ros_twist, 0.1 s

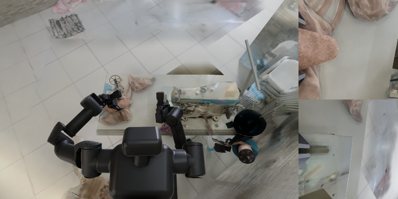R 418 -134 136, 69 -21 -69, -8 -97 22, 8. L 424 197 66, 16 -53 -83, -96 -28 -1, 74. Camera -26 -41 1274, 37 2 -93, 1 -100 -2

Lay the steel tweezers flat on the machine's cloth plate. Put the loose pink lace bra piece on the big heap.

right_twist: {linear: {x: 0.005, y: 0.006, z: -0.015}, angular: {x: 0.02, y: 0.07, z: -0.09}}
right_gripper: {position: 0.000}
left_twist: {linear: {x: -0.003, y: 0.001, z: -0.013}, angular: {x: 0.00, y: 0.00, z: 0.00}}
left_gripper: {position: 0.058}
